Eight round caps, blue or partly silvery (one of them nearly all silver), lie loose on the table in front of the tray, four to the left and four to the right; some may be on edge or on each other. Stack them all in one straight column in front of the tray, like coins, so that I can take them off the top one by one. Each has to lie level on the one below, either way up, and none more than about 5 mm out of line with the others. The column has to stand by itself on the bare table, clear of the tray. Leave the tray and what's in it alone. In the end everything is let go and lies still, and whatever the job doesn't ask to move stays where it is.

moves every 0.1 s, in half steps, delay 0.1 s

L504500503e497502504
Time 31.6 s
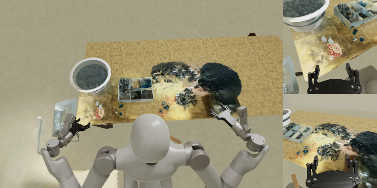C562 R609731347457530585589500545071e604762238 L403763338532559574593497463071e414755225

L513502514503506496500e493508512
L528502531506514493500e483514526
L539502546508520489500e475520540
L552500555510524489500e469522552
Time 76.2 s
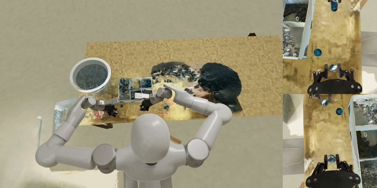C562 R495782368443582498496500600026e605726336 L451789365556582510518500402022e382721287

L501502497498500501492
L501502497498500501492
L501502497500500500492
hold
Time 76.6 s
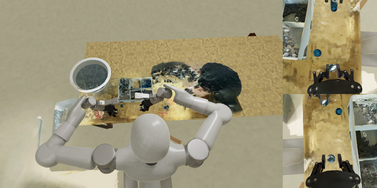C562 R495782368443582498497500600033e606726336 L451789364555583510518500402019e382721287

R511484499 L499488498
R522466501 L499474498
R530472503 L510470502
R531486505502498499500 L520478504
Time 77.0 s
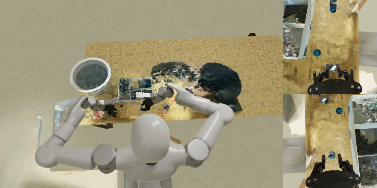C562 R499778368443582498496500600033e608724335 L451786364555583510518500402019e382721287

R531496505 L524482504
R529496506500496500500 L525482506
R524498504 L520486506
R527500505 L521488503
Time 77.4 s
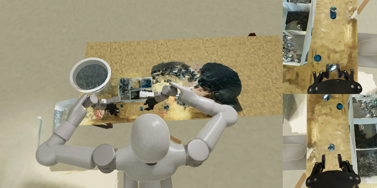C562 R504777368444583496493500600033e611722332 L455783364555583510518500402019e382721288

R529500504500498500500 L524488504
R530500503 L527486505
R531500505500498500500 L527486505
R527500505 L521488503
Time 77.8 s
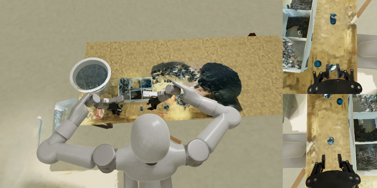C562 R509777369444582495492501600033e614721330 L460782365555583510518500402019e383721291

R527502505502498499500 L521490503
R529502504 L524490504
R531502505500498500500 L529488504
R530500503500496500500 L529488504
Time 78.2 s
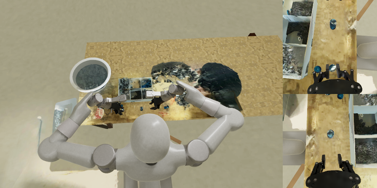C562 R515778369444583494489500599033e617720327 L465780365555583510518500402019e383721294

R525500506 L521490503
R525502506500498500500 L521492503
R529502504 L526490503
R531502505500498500500 L528490503
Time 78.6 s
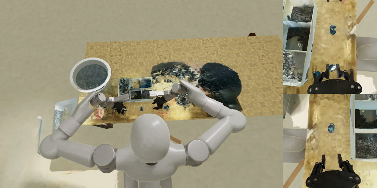C562 R520778370444583492487500599033e619720324 L469779366555583510518500402019e384722297

R531502505 L528490503
R527502505500498500500 L521492503
R526502503 L524492504
R529504504500498500500 L524492504
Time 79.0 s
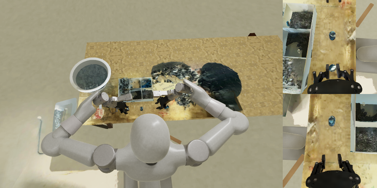C562 R525779370444583491484500599033e621719322 L474778366555583510518500402019e386722300

R531504505 L528490503
R531504505500498500500 L528490503
R524502504 L523492502
R524502504500498500500 L521494503
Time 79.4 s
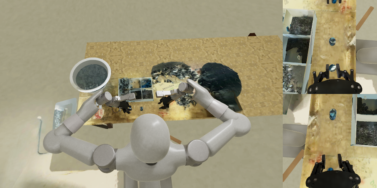C562 R530779371444582490483500598033e623719320 L478777366555583510518500402019e387723303

R524502504 L522494505
R525504506500498500500 L523494502
R523504502e506486493 L519494502
R521502503e506484493 L519494502
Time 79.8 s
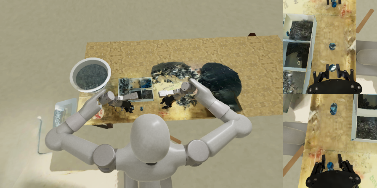C562 R535780371444582488480501598033e624719318 L482777367555583510518500402019e388723306

R519498507502498499500 L517496503
R513498505 L512496501
R512502503 L510496502
R514502502 L512498501
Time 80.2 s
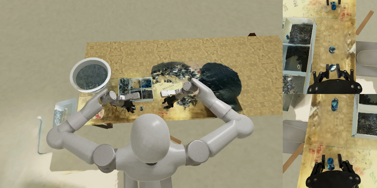C562 R538780372445583488479500598033e624717317 L485776367555583510518500402019e389724308

R514502502 L512498501
R512502501 L512498501
R510502502500498500500e500484500 L510498502
R510502502e500482500 L510500502
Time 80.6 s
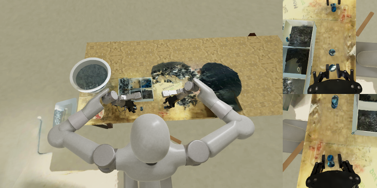C562 R540781371445582487478501598033e625716316 L487776367555583510518500402019e390724310

R510498507 L507500501
R506498504 L505498502
R507500501 L505498502
R507500501 L505498502
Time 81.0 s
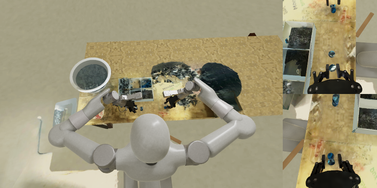C562 R542781372445583487478500598033e625715316 L488776367555583510518500402019e391724311

R507502501 L505498502
R505502502 L505498502
R505502502e498484501 L505498502
R507502501500498500500e498482501 L505500502e503488505
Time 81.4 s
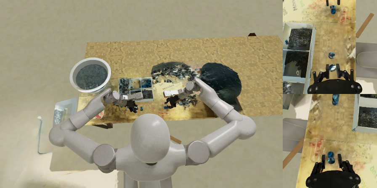C562 R543782372445582487478501598033e625714316 L489776367555583510518500402019e391724311

R507496506 L506500504e503488505
R504496505 L503498505
R504500500 L504496505
R504500500 L504498503
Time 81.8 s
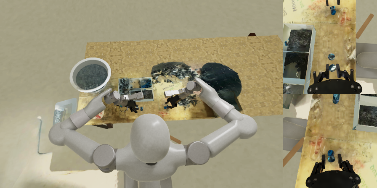C562 R544782372445583487477500597033e625713316 L490776367555583510518500402019e392723312

R505500502 L504498503
R504500500 L502498504
Re498490501
Re498490501
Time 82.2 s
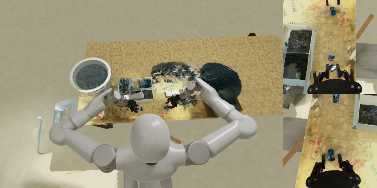C562 R545782372445583487477500597033e625713315 L491777367555583510518500402019e392723313

R499498503
R496498502
hold
hold
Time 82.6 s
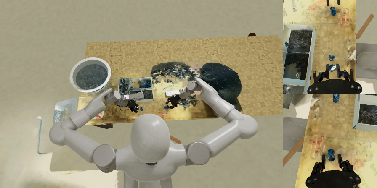C562 R545782372445583487477500597033e625712315 L491776367555583510518500402019e392723313

hold
hold
hold
R493510499 L512500501
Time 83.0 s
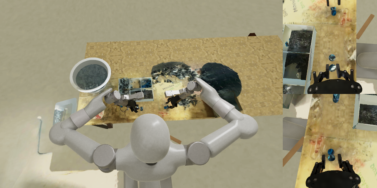C562 R545782372445583487477500597033e625711315 L491776368555583510518500402019e392723313

R488520497 L523500502
R488522493 L523502502
R488522493 L521508501
R486524493 L523510502
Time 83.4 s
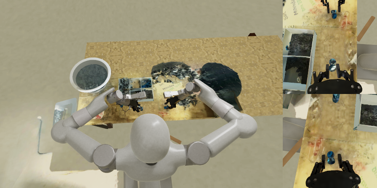C562 R543785372445583488477500597033e624712316 L495776369555583511518501402018e394724316

R488522493 L520514500
R490518493 L513516499
R494512496 L505514497e503492505
R496510497 L501510497e501488502
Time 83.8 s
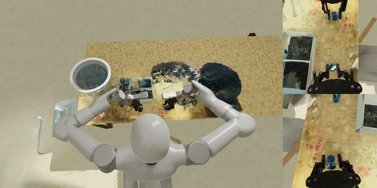C562 R540788372445582487477500597033e624713318 L498778369556582511518500402018e396725318

R499506498500500500478e495490504 L498504501498500501515
R501504497500500500478e497490504 L498502501498500501515
R501498502500498500484 L499502498500500500512
R501498502500498500492
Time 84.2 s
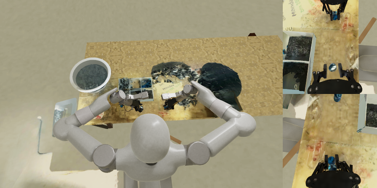C562 R540789371445582487477500597019e623712318 L498779369555583510518500402032e396724318

R503500501499500498492 L500502496
R502502499500500500492 L501502497
hold
R497500499 L493492499
